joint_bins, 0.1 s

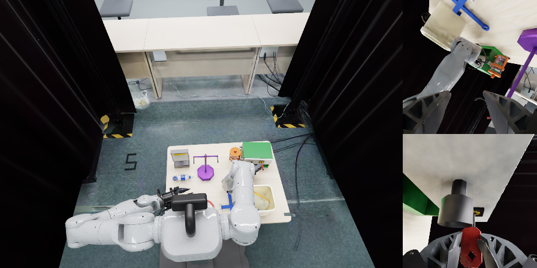R joints -17 -79 -80 -69 140 5 -89, 424 -450 119, 48 -88 -5, -1 -6 100, 24. L joints 68 -14 -12 -122 112 14 19, 251 23 223, 33 -92 -21, 79 39 -48, 41. Camera -155 -43 1414, 56 -1 -83, -5 -100 -2

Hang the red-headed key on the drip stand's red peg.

128 123 124 128 137 127 129 0 128 128 128 128 128 128 128 137
